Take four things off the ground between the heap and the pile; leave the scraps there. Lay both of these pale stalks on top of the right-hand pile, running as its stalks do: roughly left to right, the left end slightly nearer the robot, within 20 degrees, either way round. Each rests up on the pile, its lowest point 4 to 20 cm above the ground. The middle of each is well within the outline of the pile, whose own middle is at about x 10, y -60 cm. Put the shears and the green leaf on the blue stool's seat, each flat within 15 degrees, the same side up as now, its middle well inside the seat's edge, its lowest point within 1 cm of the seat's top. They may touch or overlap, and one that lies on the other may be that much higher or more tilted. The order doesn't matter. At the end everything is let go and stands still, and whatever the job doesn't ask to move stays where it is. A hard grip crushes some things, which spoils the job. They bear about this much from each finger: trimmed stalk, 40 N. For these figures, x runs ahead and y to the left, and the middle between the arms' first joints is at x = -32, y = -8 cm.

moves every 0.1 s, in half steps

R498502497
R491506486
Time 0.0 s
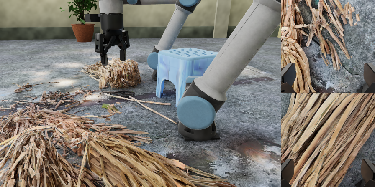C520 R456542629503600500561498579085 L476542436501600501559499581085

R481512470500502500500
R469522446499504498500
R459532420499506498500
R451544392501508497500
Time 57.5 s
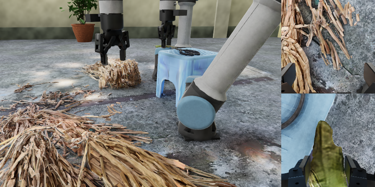C520 R533537518500600500444500417043 L476542436501600501559499581085

R680508588500470500490
R722516632500462500490
R721522656500458500490
R675520631502466499490
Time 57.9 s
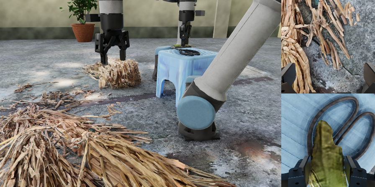C520 R558538531500600499458499409043 L476542436501600501559499581085

R641520619502470499490
R589516581502482499490
R552512552503488501490
R528510530503494501490
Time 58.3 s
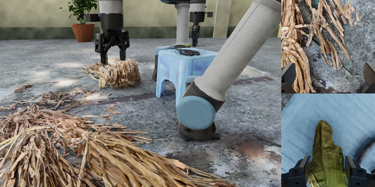C520 R572540542500600499466500406043 L476542436501600501559499581085

R513508518
R506506510
R504506507
R500504504
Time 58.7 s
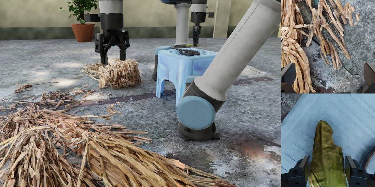C520 R573540544500600500467500405043 L476542436501600501559499581085

R499504503
hold
hold
hold
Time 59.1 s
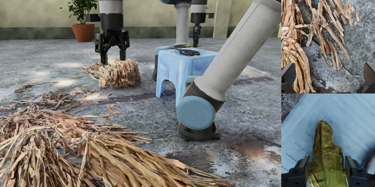C520 R573541544500600501467501405043 L476542436501600501559499581085

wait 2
R499506498
R499512498
R501518497
R501524497
R501524497
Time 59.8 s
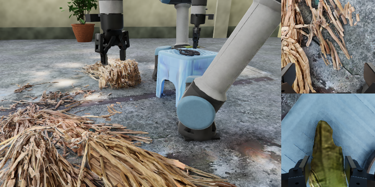C520 R573542544500600501467501406043 L476542436501600501559499581085

R502526499
R502520499500500500514
R502514499500500500514
R502508499500500500514
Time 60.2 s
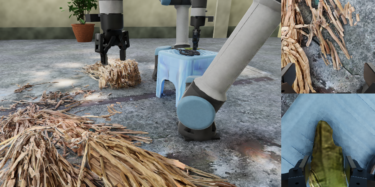C520 R573545544500600500467500406044 L476542436501600501559499581085

R502504499500500500514
R502484499500500500511
R500464500
R500436500500500500510
